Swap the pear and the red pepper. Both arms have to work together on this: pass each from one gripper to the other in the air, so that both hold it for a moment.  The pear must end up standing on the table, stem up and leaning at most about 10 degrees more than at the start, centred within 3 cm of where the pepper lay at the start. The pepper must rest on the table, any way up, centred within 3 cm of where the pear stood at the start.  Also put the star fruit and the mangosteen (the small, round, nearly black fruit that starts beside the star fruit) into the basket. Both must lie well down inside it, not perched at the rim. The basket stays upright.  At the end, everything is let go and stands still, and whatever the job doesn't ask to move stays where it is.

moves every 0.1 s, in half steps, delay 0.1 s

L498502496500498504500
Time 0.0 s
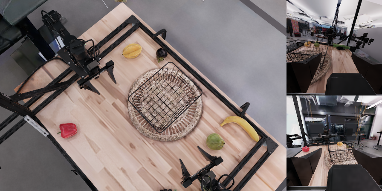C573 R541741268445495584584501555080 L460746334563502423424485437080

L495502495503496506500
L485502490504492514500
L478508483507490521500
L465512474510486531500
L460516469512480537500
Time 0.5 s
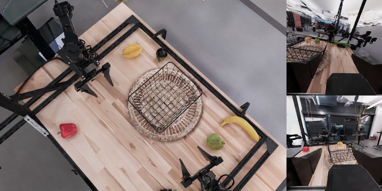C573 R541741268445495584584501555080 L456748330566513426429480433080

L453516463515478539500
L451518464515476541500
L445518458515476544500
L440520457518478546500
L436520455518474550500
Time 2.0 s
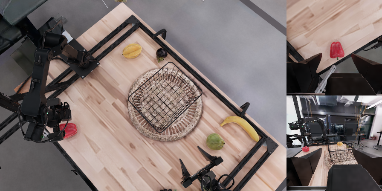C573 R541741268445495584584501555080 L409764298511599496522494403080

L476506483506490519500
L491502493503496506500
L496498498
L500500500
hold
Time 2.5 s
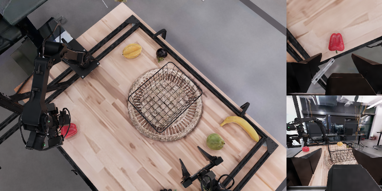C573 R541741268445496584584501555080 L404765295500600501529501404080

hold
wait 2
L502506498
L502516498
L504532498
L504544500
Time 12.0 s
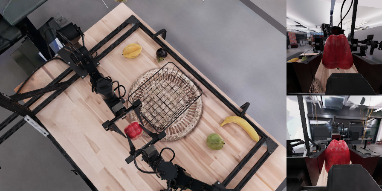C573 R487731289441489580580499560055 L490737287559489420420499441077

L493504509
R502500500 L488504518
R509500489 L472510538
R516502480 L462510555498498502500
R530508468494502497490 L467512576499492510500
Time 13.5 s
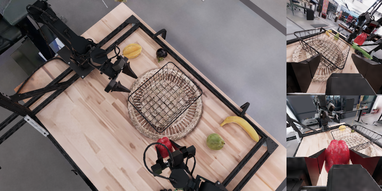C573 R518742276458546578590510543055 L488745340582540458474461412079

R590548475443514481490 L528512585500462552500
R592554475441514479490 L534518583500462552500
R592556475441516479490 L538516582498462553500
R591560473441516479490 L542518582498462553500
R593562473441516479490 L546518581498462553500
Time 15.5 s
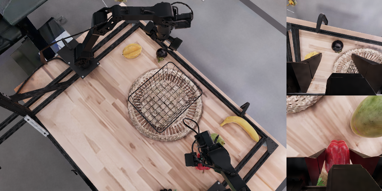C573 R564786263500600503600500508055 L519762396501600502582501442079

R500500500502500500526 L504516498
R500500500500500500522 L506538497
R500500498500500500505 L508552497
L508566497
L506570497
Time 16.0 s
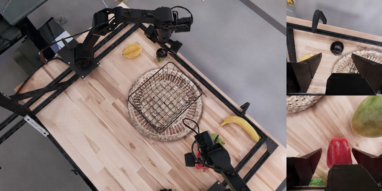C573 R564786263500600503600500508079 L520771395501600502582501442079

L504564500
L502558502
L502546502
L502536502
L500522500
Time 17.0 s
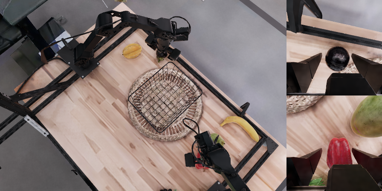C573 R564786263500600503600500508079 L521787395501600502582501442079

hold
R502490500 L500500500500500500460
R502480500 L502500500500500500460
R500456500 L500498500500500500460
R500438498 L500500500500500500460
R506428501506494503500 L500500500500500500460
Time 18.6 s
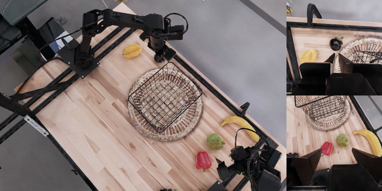C573 R581756266467584543588511547079 L514766387507600505573498431007

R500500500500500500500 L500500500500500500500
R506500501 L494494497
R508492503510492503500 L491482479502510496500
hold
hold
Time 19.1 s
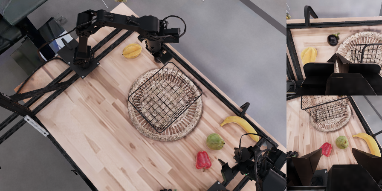C573 R582755267461580546584510553079 L512762382512599505566496425000

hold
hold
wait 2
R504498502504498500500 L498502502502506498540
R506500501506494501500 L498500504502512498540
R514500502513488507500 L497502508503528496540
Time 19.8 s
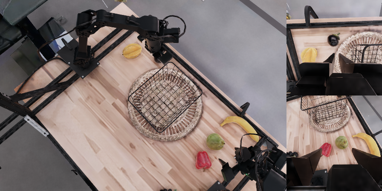C573 R583754267461579547584510553079 L512762382512599505565496424019

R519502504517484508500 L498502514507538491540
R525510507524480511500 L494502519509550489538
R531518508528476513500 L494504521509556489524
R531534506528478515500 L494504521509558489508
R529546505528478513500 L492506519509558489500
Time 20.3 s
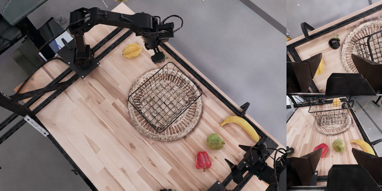C573 R589757269446566553573505568079 L511763387521598504531497405079

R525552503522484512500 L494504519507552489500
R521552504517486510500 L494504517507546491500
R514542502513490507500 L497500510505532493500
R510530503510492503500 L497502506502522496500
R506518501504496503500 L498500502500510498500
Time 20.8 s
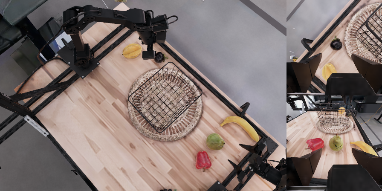C573 R595769270435552555564499577079 L510763391529596498493500400079

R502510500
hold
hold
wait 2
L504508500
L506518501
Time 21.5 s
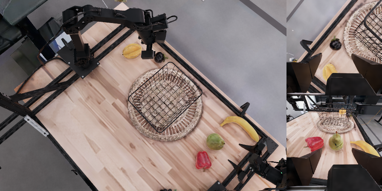C573 R595770270433551555563499578079 L510763390530595496490499401079

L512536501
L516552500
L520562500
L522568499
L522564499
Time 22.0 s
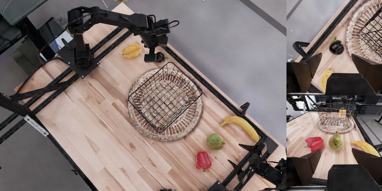C573 R595770270433550555563499578079 L514774391530595496490499401079

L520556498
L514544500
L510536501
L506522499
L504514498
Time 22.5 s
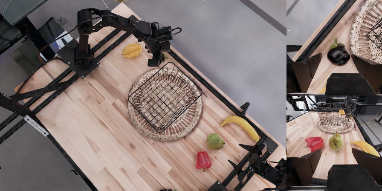C573 R595770270433550555563499578079 L517786390530595496490500401079

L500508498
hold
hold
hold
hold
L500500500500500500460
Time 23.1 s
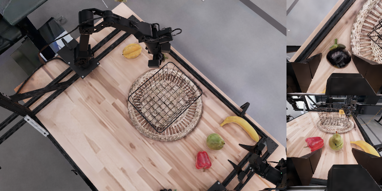C573 R595770270433550555563499578079 L518787390530595496490500401079

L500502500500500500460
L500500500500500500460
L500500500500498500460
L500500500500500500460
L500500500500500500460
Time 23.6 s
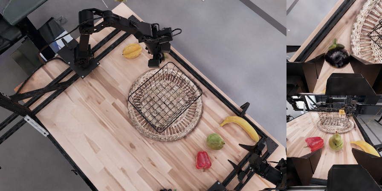C573 R595770270433550555563499578079 L518787390530595497490500401060

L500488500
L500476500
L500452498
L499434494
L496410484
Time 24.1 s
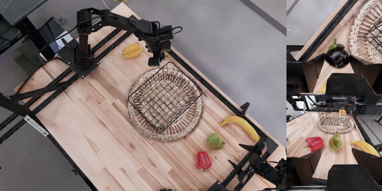C573 R595770270433550555563499578079 L517783390529596497490499400060

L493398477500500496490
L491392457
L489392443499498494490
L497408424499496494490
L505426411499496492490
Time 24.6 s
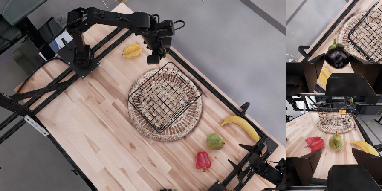C573 R595770270433550555563499578079 L516756380532595497491500400060

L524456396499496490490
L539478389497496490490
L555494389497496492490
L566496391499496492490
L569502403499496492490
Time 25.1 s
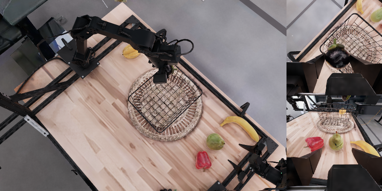C573 R595770270433550555563499578079 L525749354539592498494500400060

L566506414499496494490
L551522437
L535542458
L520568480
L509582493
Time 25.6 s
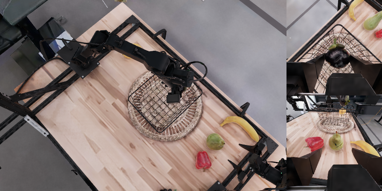C573 R595770270433550555563499578079 L538756338542591499496501400060

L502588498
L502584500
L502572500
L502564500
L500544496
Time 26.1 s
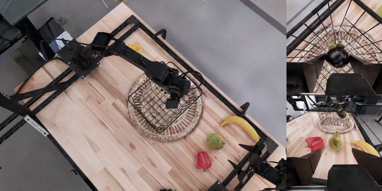C573 R595770270433550555563499578079 L538775337542591499496501400060

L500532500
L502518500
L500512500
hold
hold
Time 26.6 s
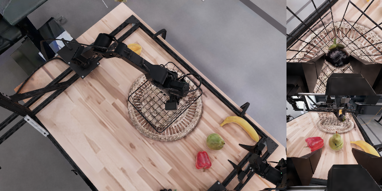C573 R595770270433550555563499578079 L538782337542591499496501400060

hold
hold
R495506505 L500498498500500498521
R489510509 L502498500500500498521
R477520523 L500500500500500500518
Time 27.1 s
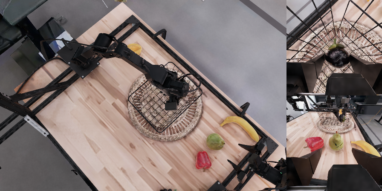C573 R594771270433550554563499578079 L538782337542591499496501400069

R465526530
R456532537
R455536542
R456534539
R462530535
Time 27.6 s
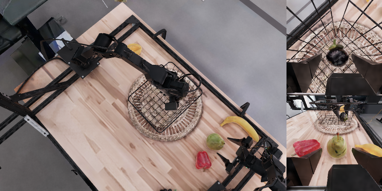C573 R585779279433551554563500578079 L538782337542591499496501400079

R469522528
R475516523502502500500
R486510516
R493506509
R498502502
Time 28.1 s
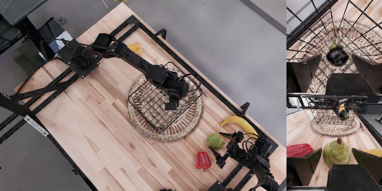C573 R578783284434550555563499577079 L538782337542591499496501400079

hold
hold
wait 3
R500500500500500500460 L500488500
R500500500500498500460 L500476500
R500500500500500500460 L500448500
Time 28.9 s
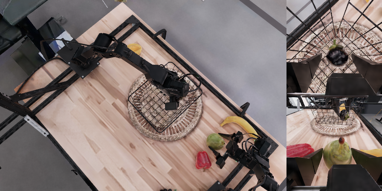C573 R578784284433551555563500577072 L538781337542591499496501400079

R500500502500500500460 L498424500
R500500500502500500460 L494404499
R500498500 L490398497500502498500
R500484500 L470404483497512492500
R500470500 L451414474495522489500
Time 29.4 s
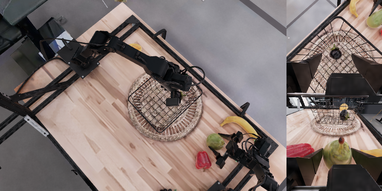C573 R578783284433550555563499578071 L537760337543590498495500400079

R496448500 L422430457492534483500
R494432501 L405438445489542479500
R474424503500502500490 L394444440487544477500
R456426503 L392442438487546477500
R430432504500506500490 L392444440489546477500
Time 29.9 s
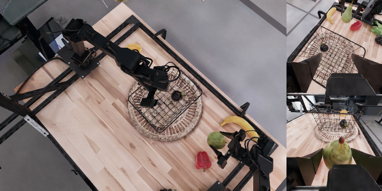C573 R574769285434550555563499577071 L516743324553581475464494407079

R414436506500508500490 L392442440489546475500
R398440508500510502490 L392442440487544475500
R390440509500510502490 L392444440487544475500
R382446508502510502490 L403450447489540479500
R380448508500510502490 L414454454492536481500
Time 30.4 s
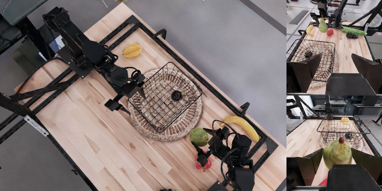C573 R551754286437551559568499573071 L490728309553565445430496428079

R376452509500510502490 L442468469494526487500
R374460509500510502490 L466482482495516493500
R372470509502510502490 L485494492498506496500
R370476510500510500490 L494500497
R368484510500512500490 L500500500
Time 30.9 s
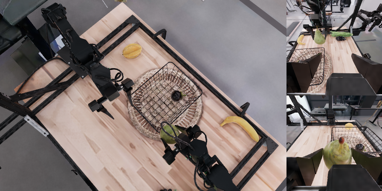C573 R522745288442551563573499568071 L479722303548558434419499441079

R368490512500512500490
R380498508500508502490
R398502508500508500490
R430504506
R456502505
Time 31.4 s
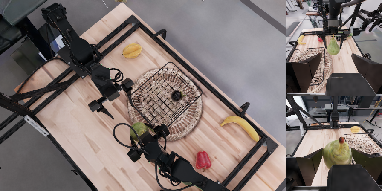C573 R492743290447551567578498563071 L479722303548558434420500441079

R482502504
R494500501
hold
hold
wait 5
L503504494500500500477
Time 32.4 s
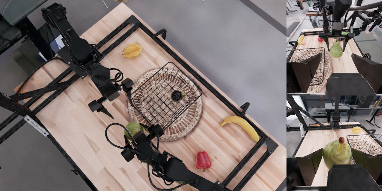C573 R486744290448551568579498562071 L479722303548558434420500441079

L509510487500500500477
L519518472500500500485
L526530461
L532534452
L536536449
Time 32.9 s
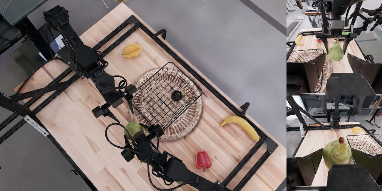C573 R486744290448551568579498562071 L483726297548558434419500441056

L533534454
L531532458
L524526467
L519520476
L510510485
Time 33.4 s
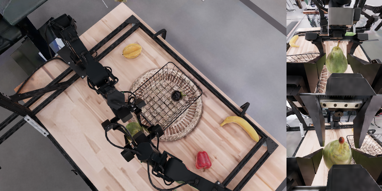C573 R486744290448551568579498562071 L490735287548558434419500441056

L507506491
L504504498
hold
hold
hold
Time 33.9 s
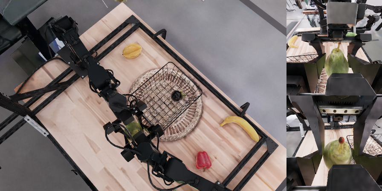C573 R486744290448551568579498562071 L491736285548558434419500441056

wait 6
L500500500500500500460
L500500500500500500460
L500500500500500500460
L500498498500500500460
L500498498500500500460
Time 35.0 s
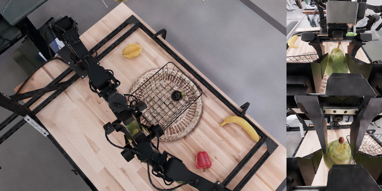C573 R486744290448551568579498562071 L491736285548558434419500441043

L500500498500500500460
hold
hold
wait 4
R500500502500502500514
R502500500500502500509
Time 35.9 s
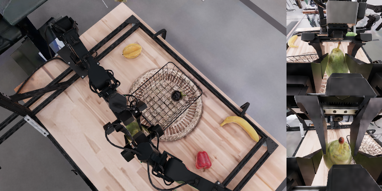C573 R486744290448552568579498562071 L491736285548559435419500441043

R500500500500500500508
hold
R507496491
R514490482
R528478464 L497498506
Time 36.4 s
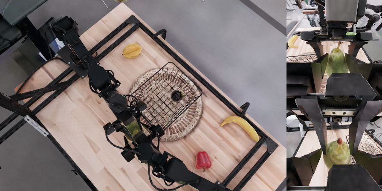C573 R487743289448551568579498561079 L491737285548558435419500441043

R538470451 L493498511
R560478444490506497500 L478502521500502500490
R576492445481512492500 L465504530500504500490
R599518454466518488500 L437514528500512500490
R614536460456522485500 L418522524498518500490
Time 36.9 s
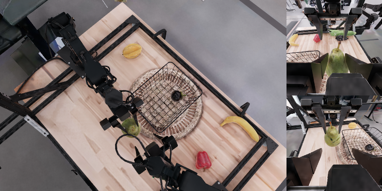C573 R501738277454559566582501557079 L486737290547558434419500442043

R623550465449526482500 L395534513498528500490
R622554463447526480500 L381536502498532500490
R625552465447528482500 L375540497498536500490
R627552465447528482500 L375540497498536498490
R627554465447528480500 L373540499498536498490
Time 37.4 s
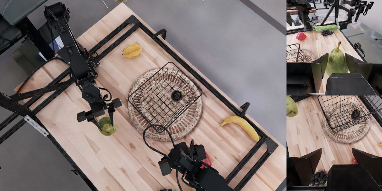C573 R532750268478588542594507534079 L458745292528557423407499464043

R624552463447528482500 L373540499498536500490
R613548466452524484500 L375540499498534500490
R601542468456522485500 L375540499498534500490
R570530478469514490500 L379542498498534500490
R545518487481510494500 L385544498498532500490
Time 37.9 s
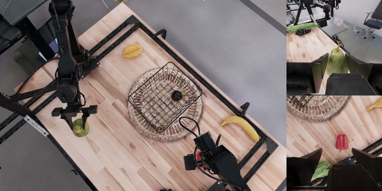C573 R560761261497600506599502511079 L426755291503555417400499495043

R519510494492504497500 L407552499498526500490
R506504497 L432558500498518500490
L466558500500510500490
L484558500
L498544498
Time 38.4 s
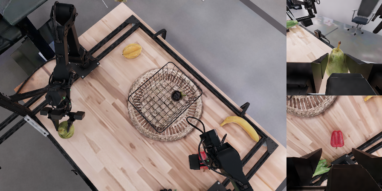C573 R564762260499600500600501508079 L409768291489554417401499512043

L498532500
L498520500
L500512500
L502506500
hold
